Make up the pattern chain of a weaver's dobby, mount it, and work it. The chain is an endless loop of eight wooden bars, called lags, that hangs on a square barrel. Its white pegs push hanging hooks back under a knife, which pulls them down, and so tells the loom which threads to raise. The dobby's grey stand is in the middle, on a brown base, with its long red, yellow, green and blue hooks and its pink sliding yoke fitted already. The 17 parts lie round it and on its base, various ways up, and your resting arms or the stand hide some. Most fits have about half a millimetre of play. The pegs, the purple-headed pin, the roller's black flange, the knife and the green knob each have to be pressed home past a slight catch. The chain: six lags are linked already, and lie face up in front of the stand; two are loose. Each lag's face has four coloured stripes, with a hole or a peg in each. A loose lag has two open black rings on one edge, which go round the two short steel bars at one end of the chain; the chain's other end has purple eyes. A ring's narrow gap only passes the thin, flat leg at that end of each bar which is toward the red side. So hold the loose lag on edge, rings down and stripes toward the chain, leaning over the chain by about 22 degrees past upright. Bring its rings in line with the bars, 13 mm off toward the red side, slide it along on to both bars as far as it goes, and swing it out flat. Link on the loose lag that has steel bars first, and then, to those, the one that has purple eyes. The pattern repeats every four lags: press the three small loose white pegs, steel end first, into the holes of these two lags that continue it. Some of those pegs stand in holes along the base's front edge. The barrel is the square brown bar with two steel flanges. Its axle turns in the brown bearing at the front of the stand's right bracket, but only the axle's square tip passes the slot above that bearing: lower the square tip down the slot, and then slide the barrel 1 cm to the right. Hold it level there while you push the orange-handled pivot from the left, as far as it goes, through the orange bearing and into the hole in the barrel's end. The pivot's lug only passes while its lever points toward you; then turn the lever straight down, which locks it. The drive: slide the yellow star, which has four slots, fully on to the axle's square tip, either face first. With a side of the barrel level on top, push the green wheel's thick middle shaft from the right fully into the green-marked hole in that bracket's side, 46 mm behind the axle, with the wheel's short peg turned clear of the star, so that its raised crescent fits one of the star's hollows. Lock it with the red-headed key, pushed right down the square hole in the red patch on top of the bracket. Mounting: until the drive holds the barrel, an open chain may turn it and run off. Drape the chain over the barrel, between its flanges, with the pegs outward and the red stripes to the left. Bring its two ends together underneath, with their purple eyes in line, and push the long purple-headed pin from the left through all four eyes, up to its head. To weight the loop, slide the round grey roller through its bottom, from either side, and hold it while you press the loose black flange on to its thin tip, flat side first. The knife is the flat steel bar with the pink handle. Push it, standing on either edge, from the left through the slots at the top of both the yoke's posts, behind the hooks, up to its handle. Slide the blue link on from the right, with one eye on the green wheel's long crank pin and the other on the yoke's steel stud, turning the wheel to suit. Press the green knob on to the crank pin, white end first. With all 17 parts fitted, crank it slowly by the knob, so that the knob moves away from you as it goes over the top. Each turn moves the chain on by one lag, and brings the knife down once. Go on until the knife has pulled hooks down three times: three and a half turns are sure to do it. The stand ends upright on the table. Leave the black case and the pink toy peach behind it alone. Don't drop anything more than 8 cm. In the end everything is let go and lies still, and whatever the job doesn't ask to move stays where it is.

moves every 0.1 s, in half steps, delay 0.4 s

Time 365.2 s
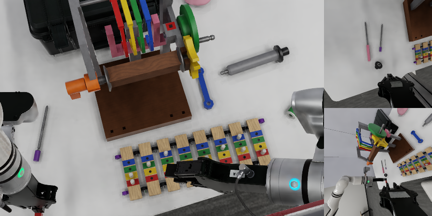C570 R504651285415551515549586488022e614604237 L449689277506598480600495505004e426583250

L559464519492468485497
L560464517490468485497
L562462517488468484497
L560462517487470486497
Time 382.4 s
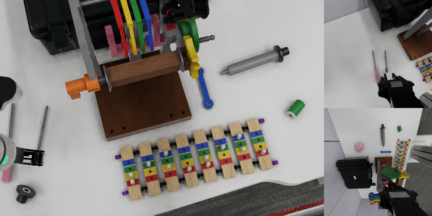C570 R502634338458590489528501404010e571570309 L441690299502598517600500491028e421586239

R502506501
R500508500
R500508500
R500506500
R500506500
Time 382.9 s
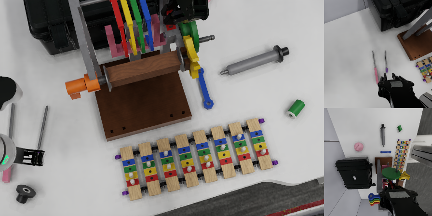C570 R502635338458590489528501404010e570570309 L441690299502598517600500491028e421586239

R500506500
R500506500
R502506501
R502506501
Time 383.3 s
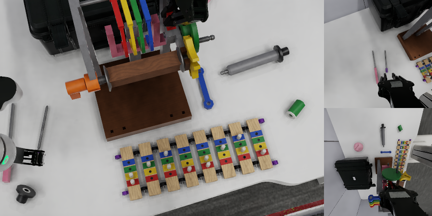C570 R502636338459590489528501404010e570571309 L441690299502598517600500491028e421586239

R504506501
R504506501
R504504501
R504504501
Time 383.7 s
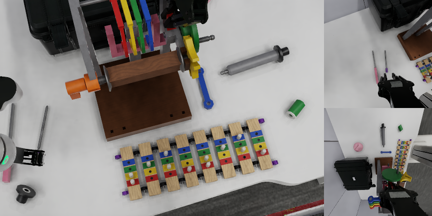C570 R502637338458590489528501404010e570572309 L441690299502598517600500491028e421586239

R504504501
R504504501
R500500500
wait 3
R500500500500500500514
hold
hold
R498500506502500501494
R498500506502500501492
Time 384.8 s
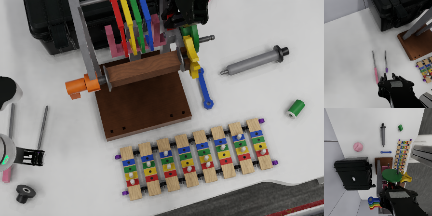C570 R502637338458590489528501404011e571572309 L441690299502598517600500491028e421586239

R498500506502502501494
R499498504
hold
hold
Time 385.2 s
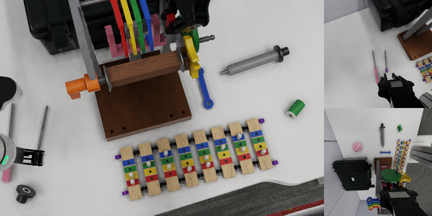C570 R503637338459590488528500404018e571572309 L441690299502598517600500491028e421586239

hold
hold
hold
R513472506
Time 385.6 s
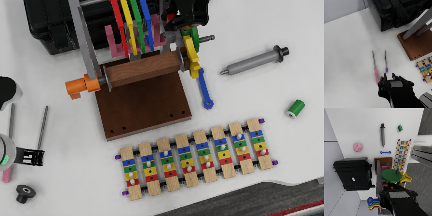C570 R502637338459590489528501404014e571572309 L441690299502598517600500491028e421586239

R524444509
R531454500500504500515
R526476489501508498515
R528492481501510498510
R528494483501512498500
R530494483501512498500
R525494486501508498500
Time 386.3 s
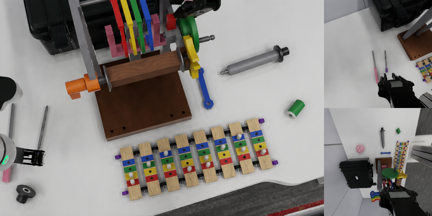C570 R506630339458590491525502403023e575570310 L441690299502598517600500491028e421586239

R523498486501510498500
R524500482501514498500
R527502478501512498500
R527504478501512498500
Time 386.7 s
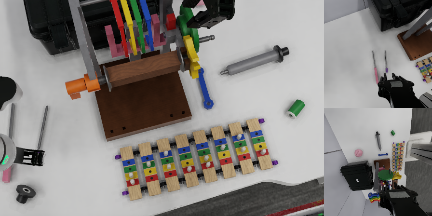C570 R511628336458591495517502402028e581575309 L441690299502598517600500491028e421586239

R526502480501514498500
R521502483499510498500
R521502483499510498500
R522502481501512498500
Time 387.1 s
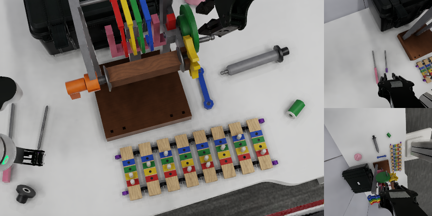C570 R515627333459591500508503400028e586578307 L441690299502598517600500491028e421586239

R527502478501512496500
R527502478501514496500
R525502478501514498500
R519502483501508498500
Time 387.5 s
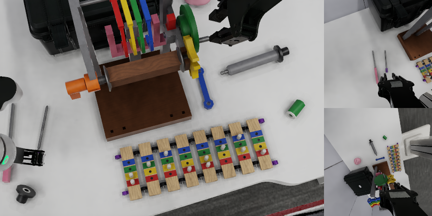C570 R519627330460591504499503400028e589581305 L441690299502598517600500491028e421586239

R519510485501512498500
R519516485501520498500
R522522481501520498500e521514485
R519518485501516498500e522506489
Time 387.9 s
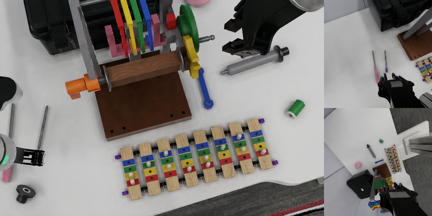C570 R523627326461592508489504401028e593584303 L441690299502598517600500491028e421586239

R512520495502514499500
R503526503502514499500
R498532501502514501500
R498532501501514502500
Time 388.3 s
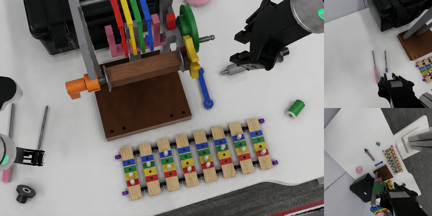C570 R527629323463592514476505403028e595587300 L441690299502598517600500491028e421586239

R498532499499512502500
R500524500500510500500
R500524500500510500500
R498528501501512502500
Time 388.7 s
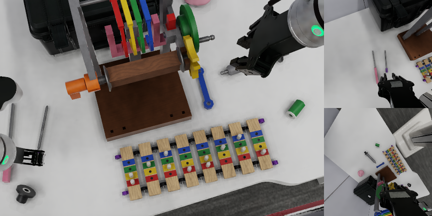C570 R527634324465592520466507406028e597590297 L441690299502598517600500491028e421586239

R498532499501514502500
R498532499501514502500
R498530499500514500500
R498524499500510500500
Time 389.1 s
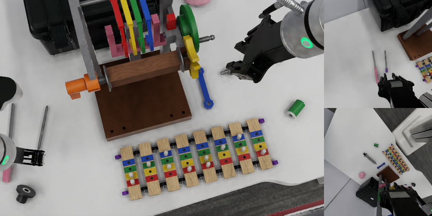C570 R527639325466591524458508409028e597594294 L441690299502598517600500491028e421586239

R498524499499510502500
R499528502501514502500
R500532500502514501500
R498532499500514500500
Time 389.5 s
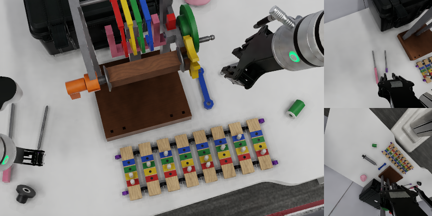C570 R526645326467590529450509414028e596598289 L441690299502598517600500491028e421586239

R499534502499514502500
R498526499499510502500
R501526498500512500500
R498528499501514502500
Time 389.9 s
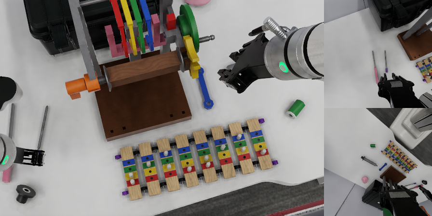C570 R526650327469589533442510419028e596601285 L441690299502598517600500491028e421586239

R498532499501514502500e506506485
R500532500501514502500e507504491
R503532505502512501500
R503526503502510501500
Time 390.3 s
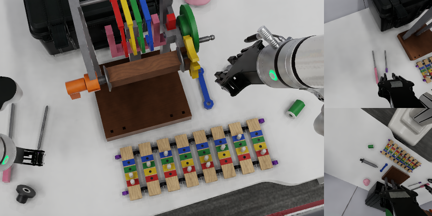C570 R525655328471588537435510425028e595604281 L441690299502598517600500491028e421586239

R498526499501510502500
R498528501501512502500e503504490
R500532500501514502500e502502494
R501530504503512503500
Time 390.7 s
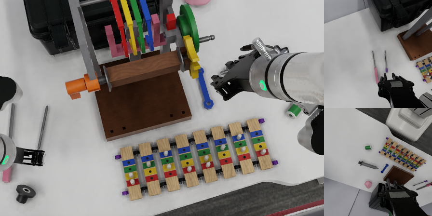C570 R525661328472587541428509432028e595606278 L441690299502598517600500491028e421586239

R501532504503514503500
R501526498501510502500
R499526498501510502500e500500500
R499530502501512504500e501498504
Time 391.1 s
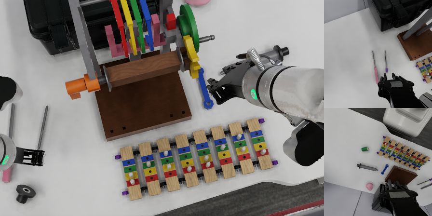C570 R524666329474585545422509438028e595607276 L441690299502598517600500491028e421586239

R500530506503512503500
R500528506503514503500
R498532499501512502500
R498526499501508502500e498498508
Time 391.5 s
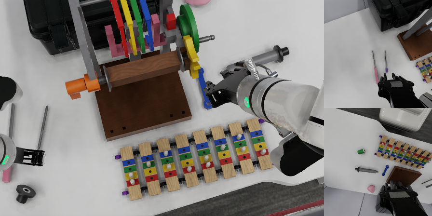C570 R524671330475584549416507446028e594608273 L441690299502598517600500491028e421586239

R501524498501510502500e499496512
R500522506504510501500
R499524504503510503500
R496524499501508504500
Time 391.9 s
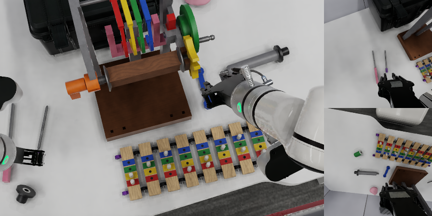C570 R524677331477582553411505454028e593609270 L441690299502598517600500491028e421586239

R502522499501508502500e493498510
R500520500502508501500e493494517
R498514506504504499500
R498512506502506501500
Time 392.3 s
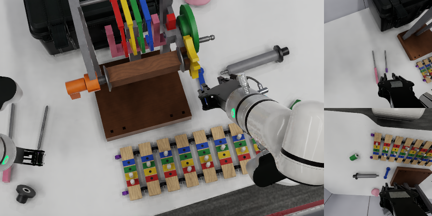C570 R523681332479580556408504460028e591609271 L441690299502598517600500491028e421586239

R498510499
R501510498500504500500e497494518
R500510500501506502500e496492522
R503510505
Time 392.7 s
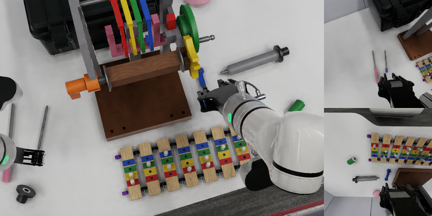C570 R523684332481579558406503465028e590609272 L441690299502598517600500491028e421586239

R503510505502502499500
R501508502502504501500
R498508499e493494517
R501508498500504500500e494492521
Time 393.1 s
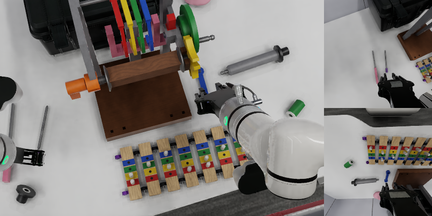C570 R523687332481578559405501469028e589609274 L441690299502598517600500491028e421586239

R505506505
R503506503
R500506500502502501500
R498506499
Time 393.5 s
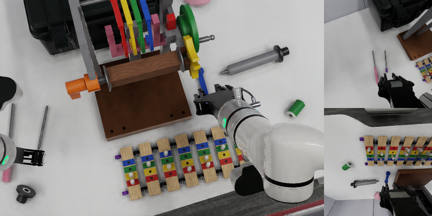C570 R522688332482578560404500471028e588608274 L441690299502598517600500491028e421586239

R501508498500504500500e491492518
R502508501e490490522
R500504506502502499500
R503506505
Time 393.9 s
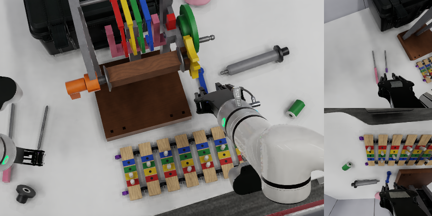C570 R523689333483577561404500472028e587608276 L441690299502598517600500491028e421586239

R500506500500502500500
R501504498e494492515
Re496492515
R503500503
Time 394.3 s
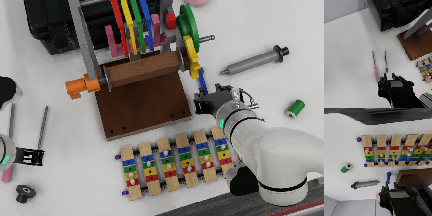C570 R523690333484577562403500475028e585607278 L441690299502598517600500491028e421586239

R505500504
R505500504
R503500503
hold
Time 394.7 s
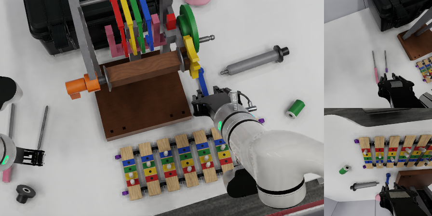C570 R522691333483577562403499475028e584606279 L441690299502598517600500491028e421586239

hold
hold
hold
R500506506
